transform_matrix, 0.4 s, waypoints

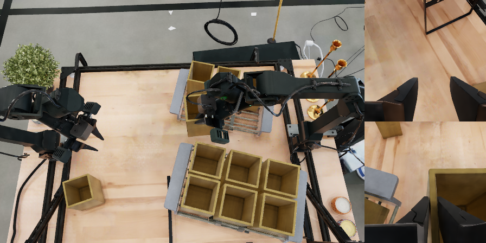R 8 -55 283, -4 65 -76, 100 4 -2, 6. L -46 241 270, -26 -54 -80, -89 46 -2, 29. Camera -288 1 1034, 36 -1 -93, -4 -100 0
right matrix: -0.017 0.999 -0.040 0.008 0.757 0.039 0.652 -0.055 0.653 -0.020 -0.757 0.283; gripper: 0.006
left matrix: -0.378 -0.889 -0.258 -0.046 -0.709 0.457 -0.536 0.241 0.595 -0.020 -0.804 0.270; gripper: 0.029

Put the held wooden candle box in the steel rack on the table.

right matrix: 0.111 0.990 0.082 0.040 0.737 -0.137 0.662 -0.168 0.667 -0.013 -0.745 0.244; gripper: 0.000
left matrix: -0.682 -0.560 -0.469 -0.086 -0.457 0.828 -0.325 0.282 0.571 -0.007 -0.821 0.215; gripper: 0.030
